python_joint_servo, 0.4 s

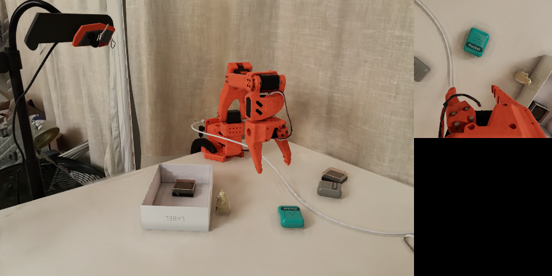R joints 19 18 -24 93 101, 223 -69 83, 6 -2 -100, -18 -98 1, 52. Camera 664 -474 364, -79 49 -36, 53 85 0
arm.servo_j([0.324, 0.310, -0.420, 1.618, 1.763])
arm.gripper.move(0.052)

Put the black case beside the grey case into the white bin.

arm.servo_j([-0.183, 0.361, -0.470, 1.559, 1.560])
arm.gripper.move(0.059)
